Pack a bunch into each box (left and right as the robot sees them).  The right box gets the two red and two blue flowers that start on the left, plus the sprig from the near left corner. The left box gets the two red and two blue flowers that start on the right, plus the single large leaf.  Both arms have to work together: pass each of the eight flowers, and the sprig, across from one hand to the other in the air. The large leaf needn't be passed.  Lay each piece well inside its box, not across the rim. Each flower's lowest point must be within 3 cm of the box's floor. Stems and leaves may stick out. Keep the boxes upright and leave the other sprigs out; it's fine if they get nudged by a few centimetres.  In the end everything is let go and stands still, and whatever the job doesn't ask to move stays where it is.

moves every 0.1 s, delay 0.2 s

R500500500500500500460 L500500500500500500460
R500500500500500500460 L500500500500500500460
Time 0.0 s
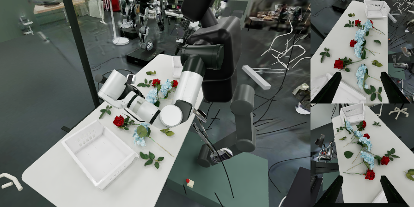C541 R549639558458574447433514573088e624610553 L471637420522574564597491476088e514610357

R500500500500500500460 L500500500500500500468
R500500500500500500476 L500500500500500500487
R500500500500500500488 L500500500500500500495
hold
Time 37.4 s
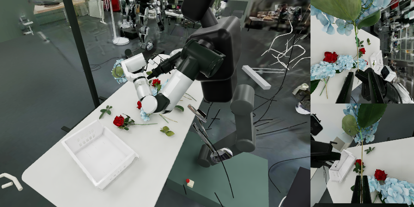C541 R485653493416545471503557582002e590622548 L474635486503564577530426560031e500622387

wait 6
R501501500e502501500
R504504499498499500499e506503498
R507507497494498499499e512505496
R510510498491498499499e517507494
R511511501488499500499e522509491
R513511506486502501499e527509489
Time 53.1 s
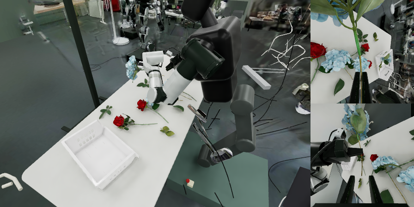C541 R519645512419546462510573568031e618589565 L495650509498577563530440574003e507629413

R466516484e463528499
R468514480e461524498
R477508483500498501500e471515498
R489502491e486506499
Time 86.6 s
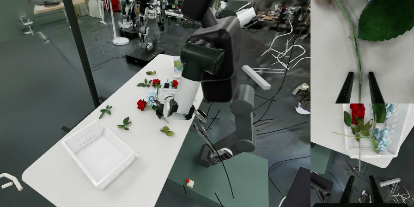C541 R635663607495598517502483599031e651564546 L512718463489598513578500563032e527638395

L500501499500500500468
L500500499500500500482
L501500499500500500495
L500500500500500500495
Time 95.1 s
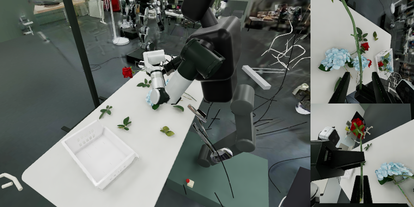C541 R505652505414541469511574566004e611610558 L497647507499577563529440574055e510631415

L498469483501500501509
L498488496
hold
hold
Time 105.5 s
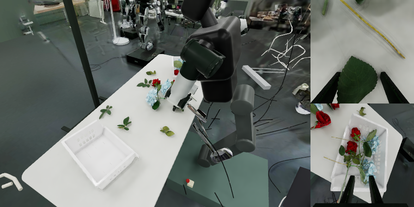C541 R614666620446582518490473596031e644584552 L545717488483597520577500564087e529637421

L499503499
L500500500
hold
hold
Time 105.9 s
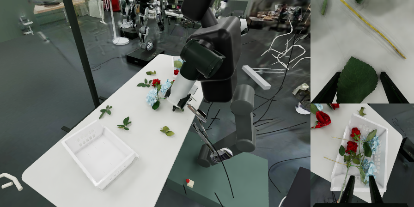C541 R614666620446582518490473596031e644584552 L545718488483597520577500564087e529637421

hold
hold
L500500500500500500460
L500500500500500500460
L500500500500500500460
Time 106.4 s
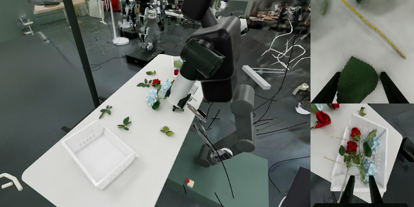C541 R614666620446582518490473596031e644584552 L545718488483597520577500564080e529637422

L500500500500500500460
L500500500500500500460
L500500500500500500460
L500494500
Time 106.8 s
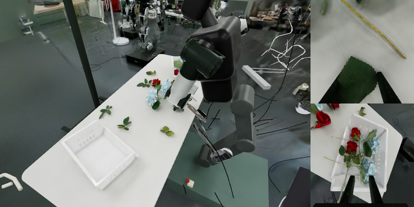C541 R614666620446582518490473596031e644584552 L545718488483597520577500564069e529637422

L500488500
L500476502
L500467501
L500459502
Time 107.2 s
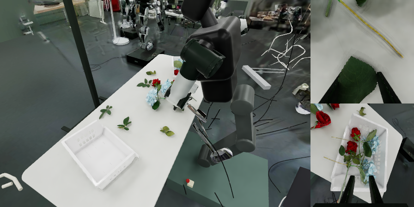C541 R614666620446582518490473596031e644584552 L545714487483597519577501564069e528637421

L500456502e483494502
L500455503e482493506
L500455503
L500455502
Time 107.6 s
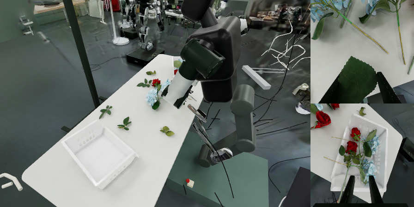C541 R614666620446582518490473596031e644584552 L545698487483597518576501565069e524635421

L500455502
L501472502e490493509
L502490503e492495506
hold
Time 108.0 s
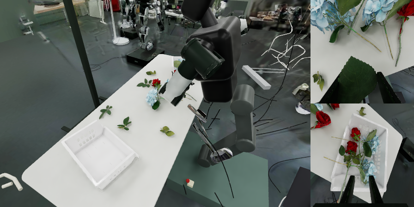C541 R614666620446582518490473596031e644584552 L545682487483597519576501565069e520633424

hold
hold
L492502496499500499490e495500495
L472509485495497498490e486498485
L445515469489492497490e475495472
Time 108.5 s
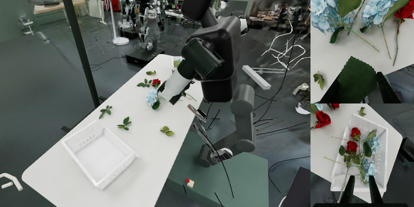C541 R614666620446582518490473596031e644584552 L544681487483597519577501564069e517632424

L425515454486488496490e467490460
L413509444487486496490e464484452
L409500439489485496490e464478447
L414489440492486496490e469473449
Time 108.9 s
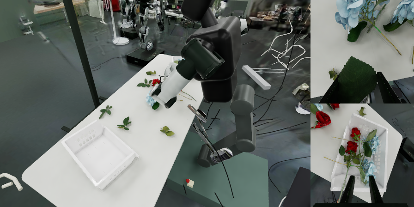C541 R614666620446582518490473596031e644584552 L521685473487599502570507571069e507629413

L425481447495488498490e475471454
L443480458498490499490e483475464
L466486474499494500490e491484477
L486495488e497493491
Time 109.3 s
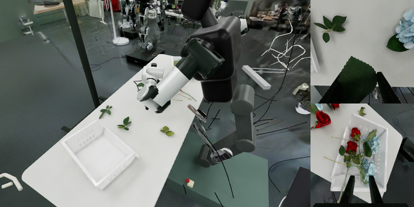C541 R614666620446582518490473596031e644584552 L489680451493599491557512581069e496619394

L498500496
hold
hold
hold
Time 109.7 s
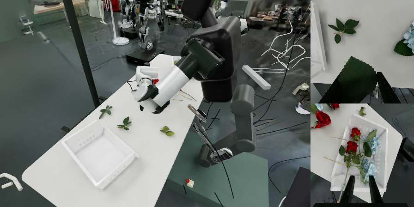C541 R614666620446582518490473596031e644584552 L483678446493599490554512583069e493615389

L496502499501499499490e501500498
L483506498503495500490e502501496
L464512493504489501490e504502493
L448517485506485502490e506502490
L435520473507481503490e507502486
L428522455507478504490e509502484
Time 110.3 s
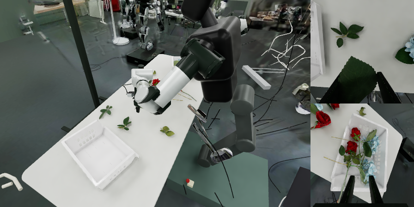C541 R614666620446582518490473596031e644584552 L474681445494600495546507589069e495616387

L427523438506477506490e510502483
L433523422504476508490e510501482
L444521412502477508490e510500483
L458518409500480507490e510500485
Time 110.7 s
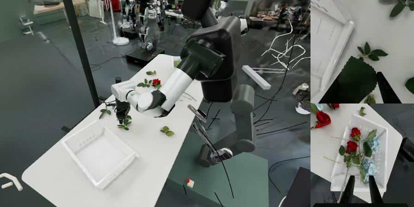C541 R614666620446582518490473596031e644584552 L445690426486599503518500598069e498616381

L472515415499483506490e508500487
L484511432498487505490e506500490
L493507457498492503490e504500494
L498503482499497501490e501500498
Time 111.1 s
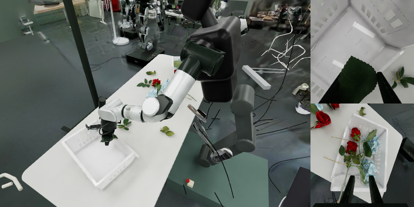C541 R614666620446582518490473596031e644584552 L429696392475597499493500600069e502617375

L500501495
hold
hold
hold
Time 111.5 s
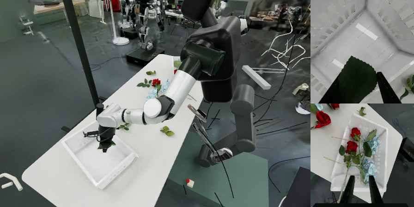C541 R614666620446582518490473596031e644584552 L428698385474596496488501599069e502617374

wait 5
L502510501e499502505
L506532504501499499490e497507514
L512547507e496510523
L512538506500500499490e497509519
L506517504e499504509
L500503504
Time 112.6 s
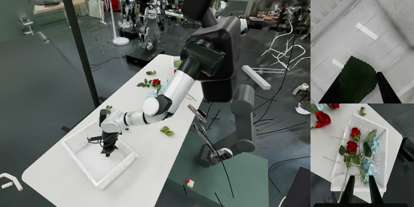C541 R614666620446582518490473596031e644584552 L431710385474597496487500599069e502619379

L499499504
L499500504
L499500504
L500500503
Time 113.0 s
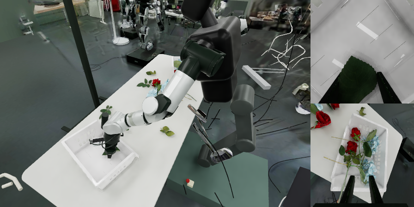C541 R614666620446582518490473596031e644584552 L432713385474597496487501599069e501620381

hold
L501498501500500500519
L501497501500500500519
L504485499500501500516
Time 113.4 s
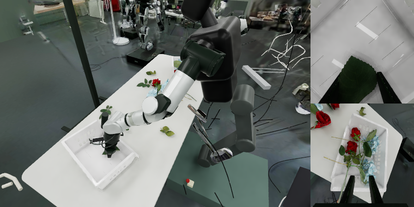C541 R614666620446582518490473596031e644584552 L432713386474597496487500599070e502619380

L506474499
L503461498
L500454499
L498470499
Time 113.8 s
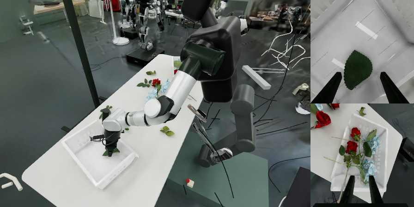C541 R614666620446582518490473596031e644584552 L434705387475597497487500599087e504618374

L499490499
L502500499
hold
hold
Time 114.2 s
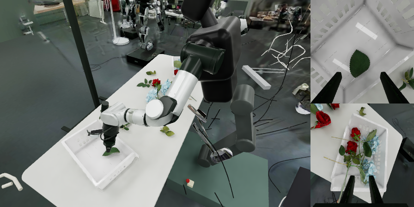C541 R614666620446582518490473596031e644584552 L434696387474597497488500599087e505614368

L500480499499499500460
L500460499499500500460
L497449500500501501460
L499450500500500501478
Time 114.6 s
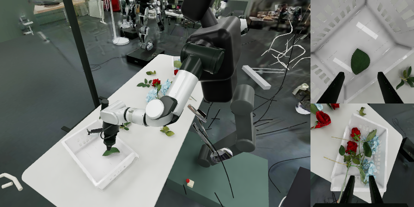C541 R614666620446582518490473596031e644584552 L434691387475597496487501599064e506613366

L498451500500500501490
L498451500
L499471500
L499491500
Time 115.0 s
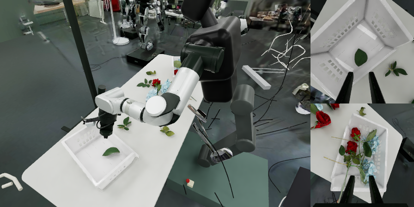C541 R614666620446582518490473596031e644584552 L434671387475597496487501599033e505605359

hold
hold
hold
R498501500e500501500
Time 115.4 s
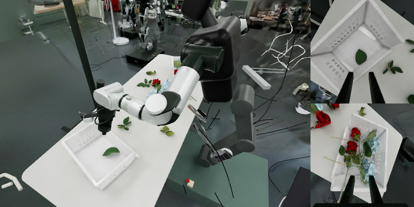C541 R614666620446582518490473596031e644584552 L433666387474597496488501599033e504602358

R495503500501501501500e500502499
R491506501502502503500e501504498
R487509499502502503500e501506498
R483513498503503504500e501508497
R478514498503503505500e501510496
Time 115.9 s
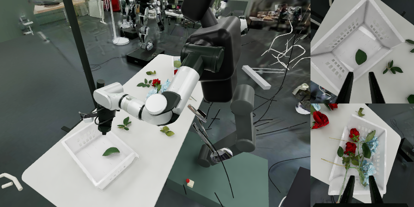C541 R612668621445581521492470595031e644584551 L433666387474597496487501599033e504602358

R476517496503504505500e501512495
R472517495504506506500e502512494
R470518491503507506500e502513493
R468519488502507506500e501515493
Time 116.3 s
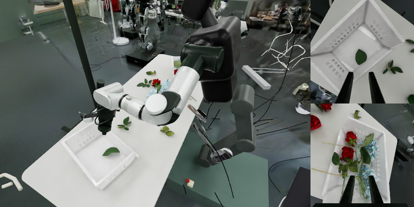C541 R603673620442576528499465593031e645588550 L434666387474597496487501599033e504602358

R466519486502508506500e500516493
R466520483501510506500e499517493
R466521478500510506500e499517492
R467521474498511505500e498518491
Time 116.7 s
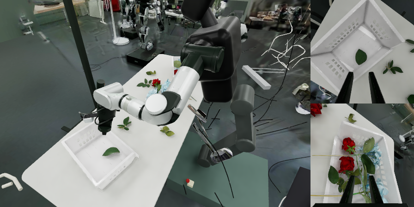C541 R591681616440570539513461591031e645594547 L434666387474597496487501599033e504602358

R468520469496512504500e498518491
R468519464496511503500e497518491
R470519459494510501500e496519490
R471518454492510500500e496519489
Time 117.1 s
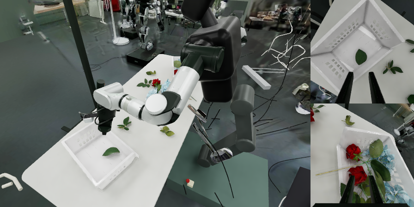C541 R579689606444568547530464588031e645600544 L434666387474597496487501599033e504602358

R473516450491510499500e495519490
R475514445489509498500e494518490
R477511442488508497500e494518490
R479508440488506496500e493517490
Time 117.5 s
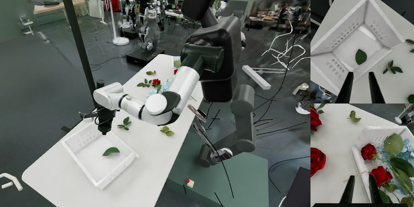C541 R570696587453575548543472586031e643607540 L434666387474597496487501599033e504602358

R482505438488504496500e493516490
R485501438487502495500e493515490
R488498438487501494500e493515490
R489495441488500495500e492514491
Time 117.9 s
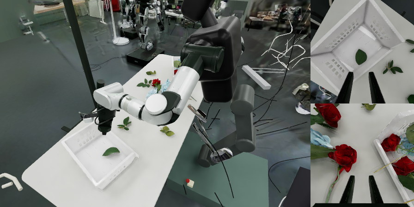C541 R564699563463585538548483586031e641614536 L434666387474597496487501599033e504602358

R492493444489499495500e492512492
R495491449490498494500e492511493
R496490454490497495500e493510493
R496489460491496496500e494509494
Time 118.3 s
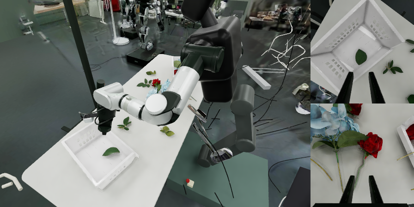C541 R562697540472593524547492588031e638619533 L434666387474597496487501599033e504602358

R498490467493497497500e495507495
R499491474495497498500e496506496
R500493480496498498500e497504497
R499496488498499499500e497504498
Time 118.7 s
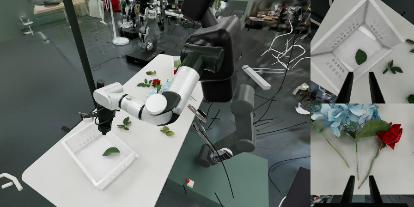C541 R562693526478597512543498590031e636622530 L434666387474597496487501599033e504602358

R497498494e498502499
R498499498
R498500499
hold
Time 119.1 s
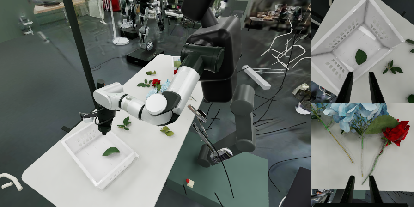C541 R562692522479597510541500591031e635623530 L434666387474597496487501599033e504602358

hold
R498505500e498502500
R495520502e494506497
R493537504499501500500e489510494
R492548504e486513491
R494549503e484514491
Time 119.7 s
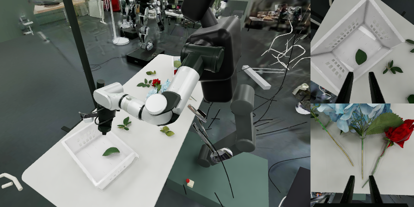C541 R560697522479597509542500591031e634624529 L434666387474597496487501599033e504602358

R496542500e486512492
R499527499e490508494
R499511499e496503497
hold
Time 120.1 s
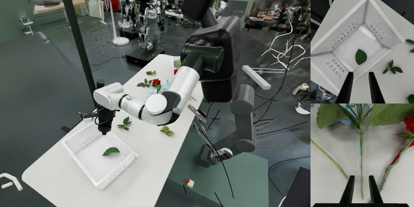C541 R558715523479597509542501591031e629629526 L434666387474597496487501599033e504602358

hold
hold
hold
R500500500500500500468
R500500500500500500468
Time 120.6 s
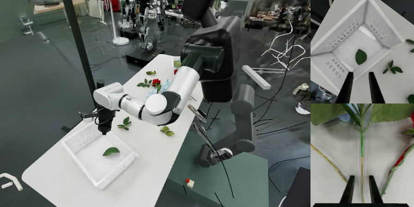C541 R558717523479597509542501591031e628629525 L434666387474597496487501599033e504602358

R500500500500500500482
hold
hold
hold
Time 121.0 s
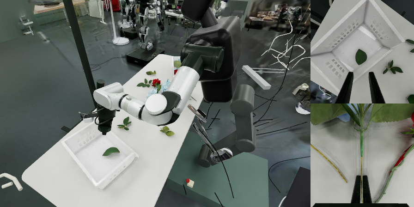C541 R558717523479597509542501591003e628629525 L434666387474597496487501599033e504602358

R500494500
R500488500
R501476501
R502467501
R502461501
R502458501
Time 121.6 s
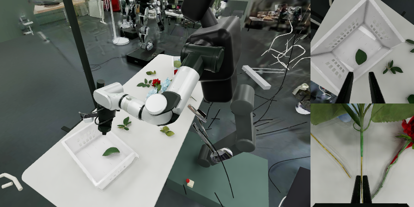C541 R558711523479597509542501591003e629628526 L434666387474597496487501599033e504602358

R502457502
R501456502
R501456501
R500456501
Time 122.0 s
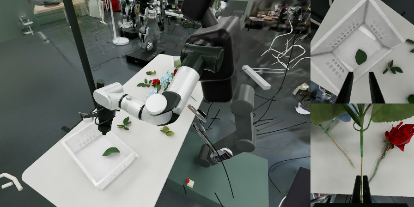C541 R558692523479597509542501591003e632625530 L434666387474597496487501599033e504602358

R499474502
R499492502
hold
hold
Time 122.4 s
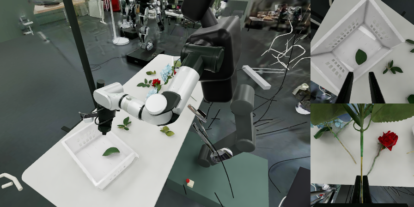C541 R558679523479597509542501591003e631623533 L434666387474597496487501599033e504602358

R495501500499501501498e496502501
R478503498496501503498e485508502
R454504494491501507498e469514504
R430500490487502511498e455518505
R413492486483503514498e442518506
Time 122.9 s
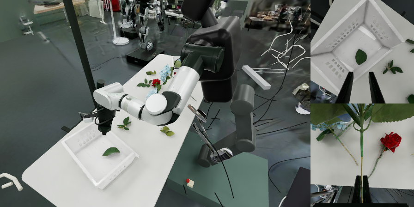C541 R552680522476597504543507590003e627625534 L434666387474597496487501599033e504602358

R400479480479503516498e433514505
R395465475477503517498e428508503
R397452471476502517498e428501501
R407444470477501515498e433495499
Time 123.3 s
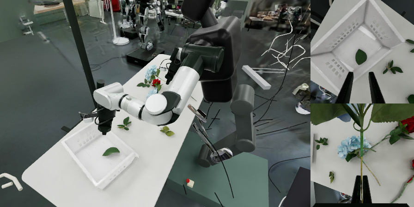C541 R518677514459589480542538582003e605631536 L434666387474597496487501599033e504602358

R423443472480501513498e442491497
R442451476484501510498e457490496
R466469485490500506498e474493497
R486486494496500503498e489497499
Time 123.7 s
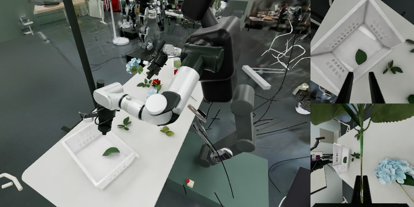C541 R484657502443569456534569564003e581630535 L434666387474597496487501599033e504602358

R497496499
hold
hold
hold
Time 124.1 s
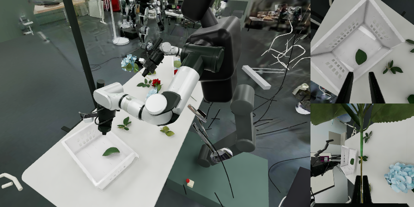C541 R478651500440564452531574560003e576628535 L434666387474597496487501599033e505602358

L500501505500501502500e501501500
L500505518500505505500e502504501
L502510539501511510500e504509503
L508513562504515514500e505513505
L520511585509520516500e507516506
L536504604515524516500e508517507
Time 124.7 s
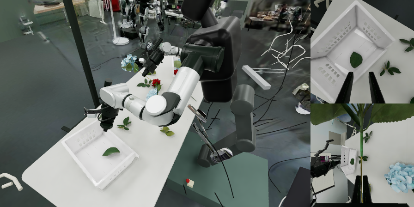C541 R478651500440564452531574560003e576628535 L433668397463593500497499600033e506604359

L556492616521527514500e510518507
L575479619527528511500e511518507
L589465611530527507500e511517507
L595454593530524503500e510514507
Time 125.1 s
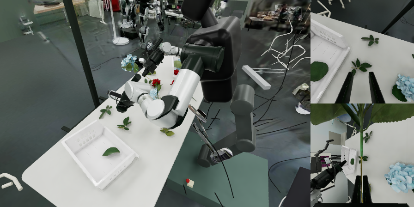C541 R478651500440564452531574560003e576628535 L449668440449578537532478592033e509611361

L588449573528521501500e509512506
L571455549522516499500e507509504
L543471525513509499500e504505502
L518488509505504499500e502502501
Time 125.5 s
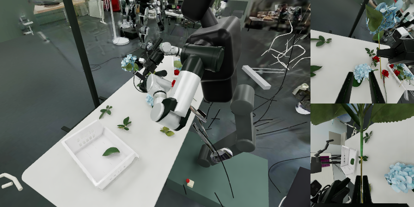C541 R478651500440564452531574560003e576628535 L484650476464551578559448562033e513617364

L505497502
hold
hold
hold
